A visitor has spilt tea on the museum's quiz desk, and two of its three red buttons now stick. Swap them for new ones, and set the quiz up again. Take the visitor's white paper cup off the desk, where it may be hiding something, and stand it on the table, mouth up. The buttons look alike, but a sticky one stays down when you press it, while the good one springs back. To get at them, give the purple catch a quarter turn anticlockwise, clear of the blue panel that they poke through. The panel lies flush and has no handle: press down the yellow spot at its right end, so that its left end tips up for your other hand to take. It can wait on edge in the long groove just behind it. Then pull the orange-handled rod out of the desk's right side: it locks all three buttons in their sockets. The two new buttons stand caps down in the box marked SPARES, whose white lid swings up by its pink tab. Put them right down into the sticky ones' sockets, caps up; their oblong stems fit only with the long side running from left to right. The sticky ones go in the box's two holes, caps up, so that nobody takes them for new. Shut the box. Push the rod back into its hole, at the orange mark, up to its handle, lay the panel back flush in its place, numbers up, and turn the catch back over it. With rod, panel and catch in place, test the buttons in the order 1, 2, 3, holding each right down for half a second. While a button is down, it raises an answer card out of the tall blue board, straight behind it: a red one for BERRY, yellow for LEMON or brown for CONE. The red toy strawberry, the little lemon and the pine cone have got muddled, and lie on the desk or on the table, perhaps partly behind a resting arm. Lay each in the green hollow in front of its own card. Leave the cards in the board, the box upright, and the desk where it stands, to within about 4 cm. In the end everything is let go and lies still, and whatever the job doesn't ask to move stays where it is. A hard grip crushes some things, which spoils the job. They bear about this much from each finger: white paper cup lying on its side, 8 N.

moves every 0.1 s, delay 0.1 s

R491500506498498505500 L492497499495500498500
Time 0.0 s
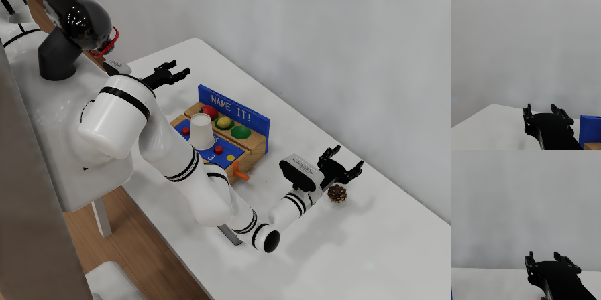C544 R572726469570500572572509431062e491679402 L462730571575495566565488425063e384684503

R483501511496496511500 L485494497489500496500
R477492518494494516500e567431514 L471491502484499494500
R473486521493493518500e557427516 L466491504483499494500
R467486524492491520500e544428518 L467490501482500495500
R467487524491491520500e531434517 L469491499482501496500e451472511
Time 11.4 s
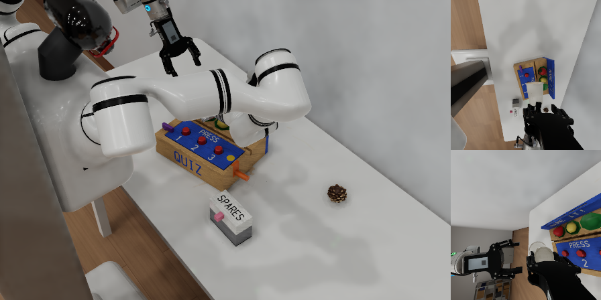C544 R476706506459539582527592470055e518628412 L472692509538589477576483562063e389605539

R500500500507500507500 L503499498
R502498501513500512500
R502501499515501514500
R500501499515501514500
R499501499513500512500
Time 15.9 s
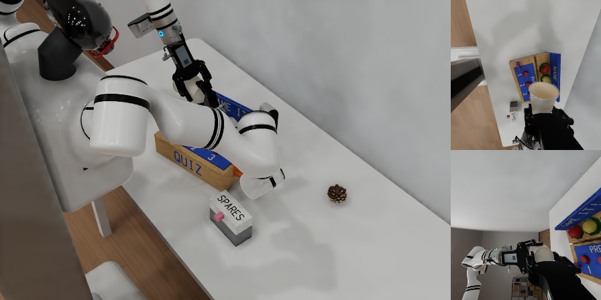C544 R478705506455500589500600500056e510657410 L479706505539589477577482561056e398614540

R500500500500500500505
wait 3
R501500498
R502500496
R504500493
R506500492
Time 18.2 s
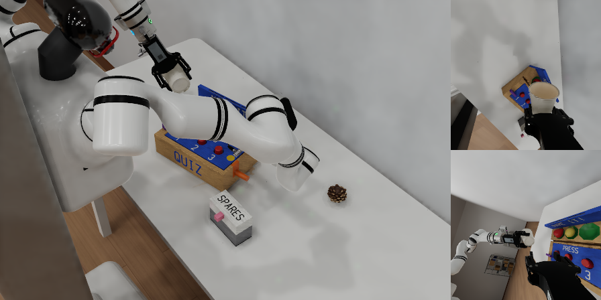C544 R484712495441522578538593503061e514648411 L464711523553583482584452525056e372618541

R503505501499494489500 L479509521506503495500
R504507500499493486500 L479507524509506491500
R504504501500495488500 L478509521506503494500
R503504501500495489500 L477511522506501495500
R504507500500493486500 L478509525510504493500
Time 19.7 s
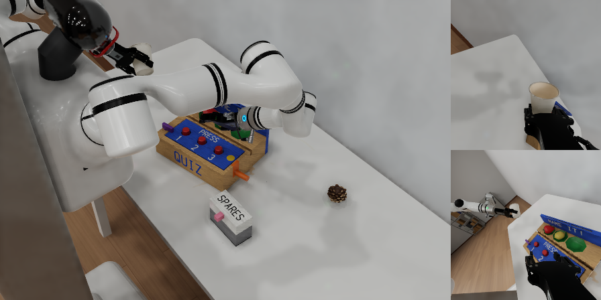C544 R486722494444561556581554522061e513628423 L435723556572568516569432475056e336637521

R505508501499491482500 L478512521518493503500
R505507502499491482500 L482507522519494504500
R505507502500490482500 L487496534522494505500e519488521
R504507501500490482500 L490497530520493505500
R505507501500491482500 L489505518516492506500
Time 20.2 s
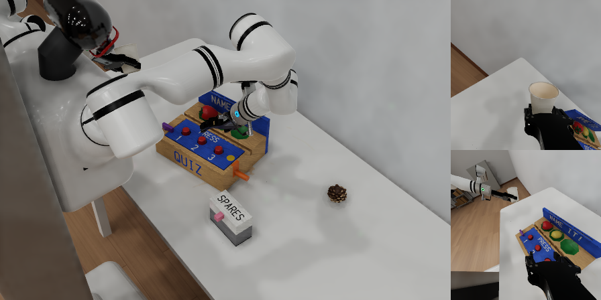C544 R488727494457577547589528536061e509619429 L424729567563564544578449463056e340632526

R504507502500491482500 L490507514515492507500
R504507502500491482500e483485516 L492507513515493507500
R503506502499492485500e484488515 L492508511514493508500
R501505501499493489500 L491509511514493510500
R501502502500496493500 L491510511514494510500
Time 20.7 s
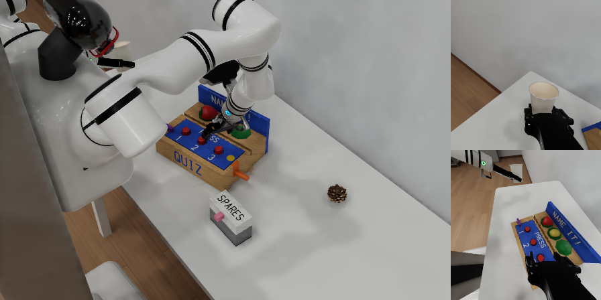C544 R489731494474587541587503549061e502612435 L417732575546556569589474462056e345645526

L492512510514494510500e510542484
L491518510513496509500e509541479
L488525509512497507500
L489532506508499505500
L497533502503500502500
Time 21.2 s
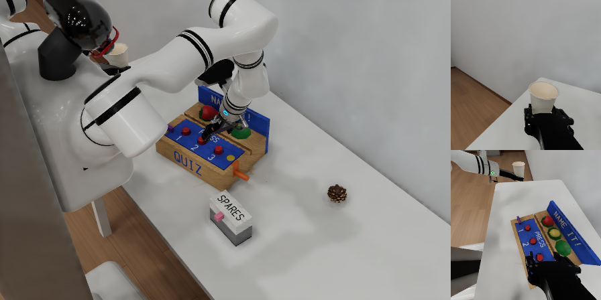C544 R490732494476588540586500551061e501611436 L411740582533544584594498465056e351662519

L500531500
L502517499e503514486
L503514498e501512485
L499516497
L499518497
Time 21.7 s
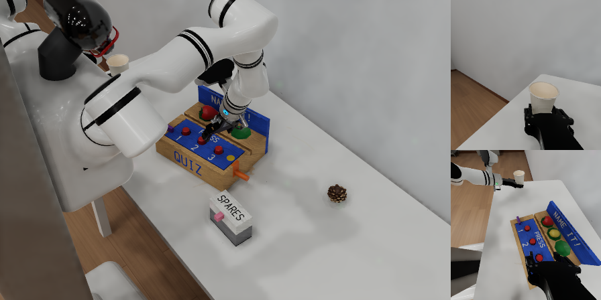C544 R490731494477588540586500551061e501611436 L410751583532542585593500464056e355671513

L501512499
L503509499
L503508499
L502508498
L502508498e504507492
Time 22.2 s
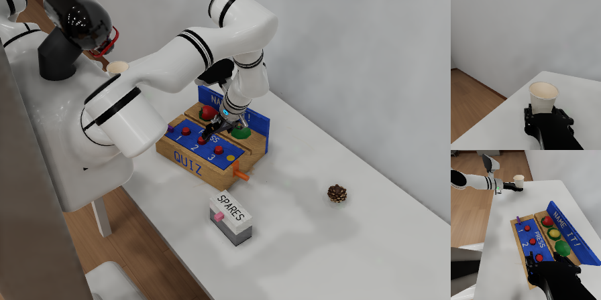C544 R490731494477588540586499551061e501611436 L410757583532543585594500465056e358674511

L502508499e504507491
L500508498
L499505498
hold
hold
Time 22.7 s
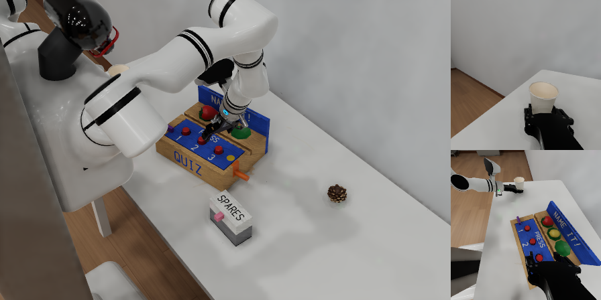C544 R490731494477588540586499551061e501611436 L410759582532543584593500464056e359676509

hold
R500500500500500500460 L500500500501500500514
R500500500500500501460 L500500500501500500505
R500500500500500500460
R500501499500500500470
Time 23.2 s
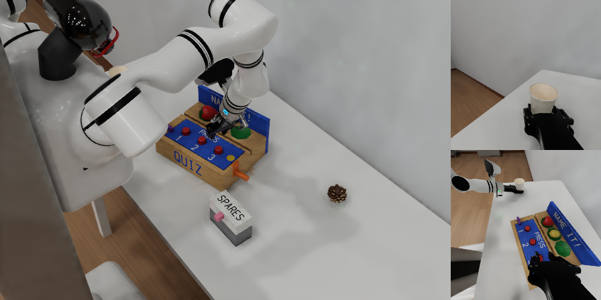C544 R489731494476588541586500551024e501611436 L410759582532542585593500464060e359677508

R500501499500500500482
hold
hold
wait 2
L499500498
L498500496
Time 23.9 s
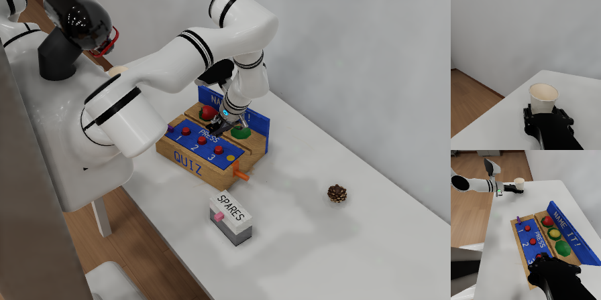C544 R489732494476588540586500551000e501611436 L410759582532542585593500464060e359677508

L497500493
L496499491
R500507500 L496499489
R500514500 L494499489
R498518498 L493498487
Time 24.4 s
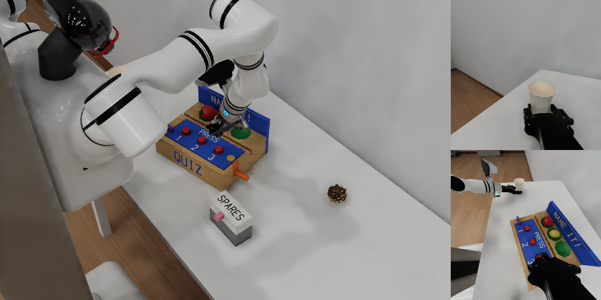C544 R490733494476588541586499551000e502612436 L409759578533542585593500464060e357676507

R498517498 L492497485
R498517499 L491491483
R499518499 L489486483
R498517499 L489485484
R499516498 L489486486e479492488
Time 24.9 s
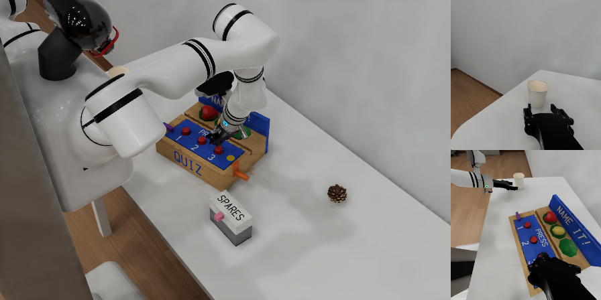C544 R489741494476588541586499551000e503619437 L407755570533542585593499464060e351675504

R499510499 L492476490e476487491
R499506499 L493468494
R499503499 L494473500
R499491499 L496477497506505503500
R499480498 L501475490511510506500
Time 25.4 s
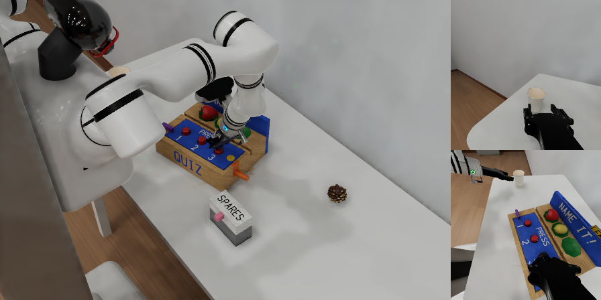C544 R489743494476588541586500551000e502622437 L405743566534541585593501463060e343669501

R490482510 L504479489512512508500
R479491520 L505485491511512508500
R479498516 L502493495508508506500e493498491
R479500515 L503494494508509506500e494499488
R478499519 L506496489509512508500
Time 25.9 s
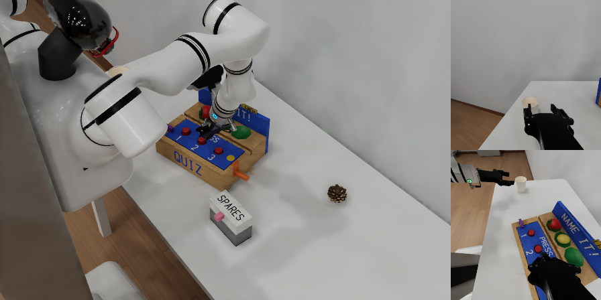C544 R482738499476588541586500551000e498618441 L408734561546530584583518448060e340667500

R482506514 L508496487511514509500
R492513505 L507494490512514509500
R499517498 L508494491513514508500e497499496
R500517498 L509494491513514508500e496499495
R500511498 L506498487511514508500
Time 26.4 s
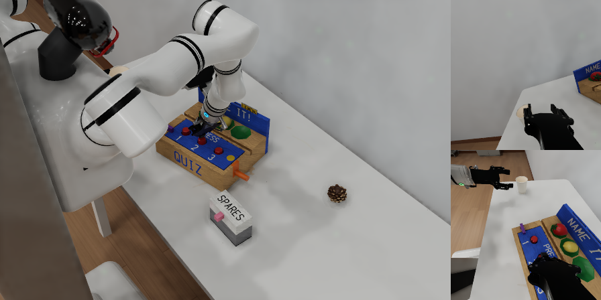C544 R478742504476588541586499551000e494621444 L413732555562521576565541436060e339667499

R499505498 L508497487511515508500
R499492498 L507494490512515507500
R499480498 L508493491513515506500e498498501
R490482511 L507495490513515506500e498499499
R479491521 L505498488511514506500
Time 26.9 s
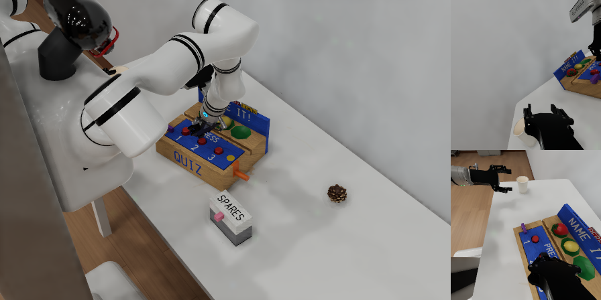C544 R477740504476588540586500551000e492620445 L417729549578515561541561433060e338666500

R478499516 L504498492507509504500
R478500513e474502514 L505496494508510503500
R477499517 L506496491511513504500
R479505514 L507496490513515505500e503500505
R490514503 L507495490514516505500e503500504
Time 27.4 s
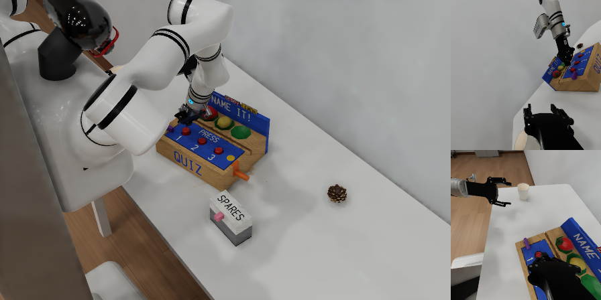C544 R467738513476588541586500550000e482619451 L420728543588512546522575437060e340666503

R499518498 L505497488514515504500
R500517498 L506496488513515504500
R500511498 L508495488513515503500
R499506497 L507495489514515503500
R500492498 L506496490515515503500
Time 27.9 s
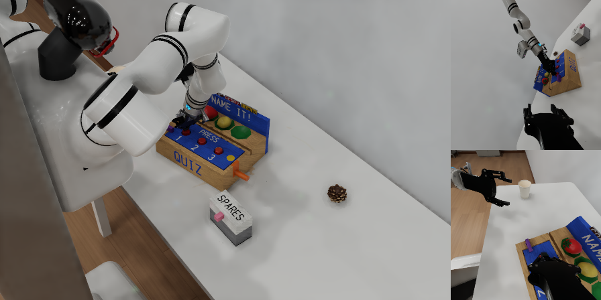C544 R466743514476588541586500551000e480624452 L423726537597511524502588453060e343666506

R500481498 L506496489515515503500
R487481496 L505496489515514503500
R474489492 L505496489514514502500
R480497491 L503497495509509501500
R487498493 L503497496509508501500e500497504
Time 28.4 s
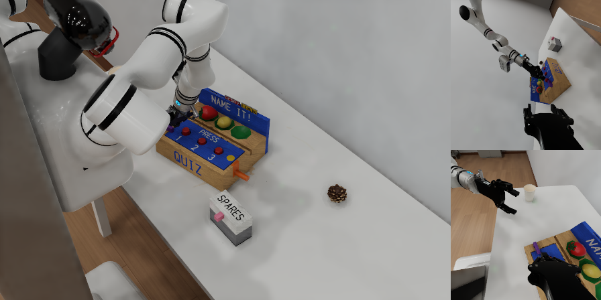C544 R459738511475588540586500551000e480618451 L425725531599512503489597477060e347666512

R486497495 L503498493510509502500e498495504
R482497493 L501500493509508503500
R493498496 L502498492511510502500
L503497492513511502500
L503498495509508501500
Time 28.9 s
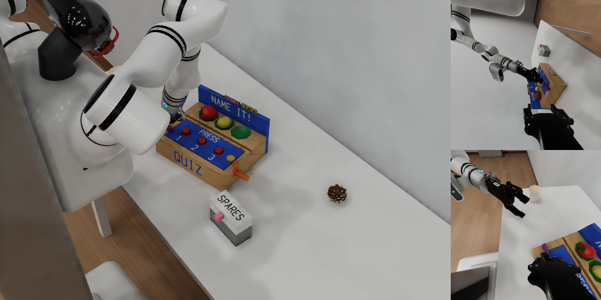C544 R453737508476588540586500551000e480616451 L427724526598515489484599496060e347664515

L502498496508507501500
L502498495509507502500
L502498495510508502500
L500499497507505501500
L501499497507505501500
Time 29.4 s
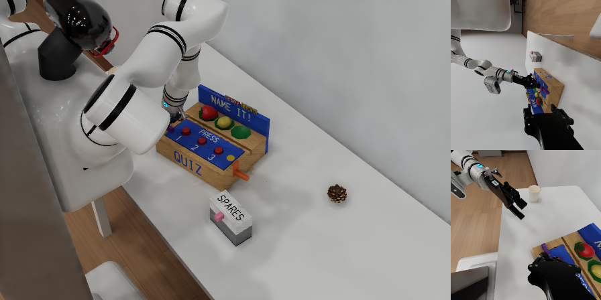C544 R453737508476588541586500551000e480616451 L428723523596520479483598513060e347660519

L502499495508507502500
L501499498506505502500
L500499501503502501500
hold
hold
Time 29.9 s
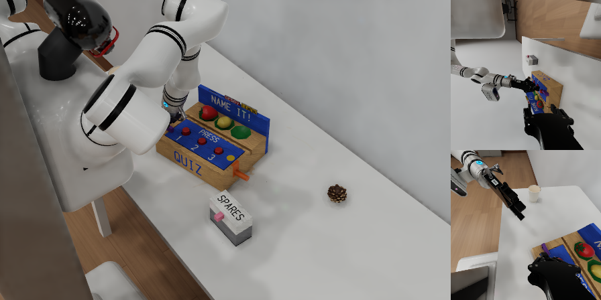C544 R453737508476588541586500551000e480616451 L429723521594523475482596521060e347657521

hold
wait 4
R500507500 L500500500500500500465
R500514500 L500500500500500500465
R499518498 L500500500500500500476
R498517498 L500500500500500500494
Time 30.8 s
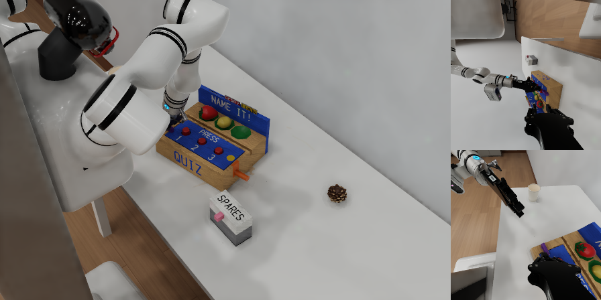C544 R454740509477588541586499551000e480619451 L429723522594523474482596522030e347656522

R504511504
R511505510
R510501515
R505500516
R499500512
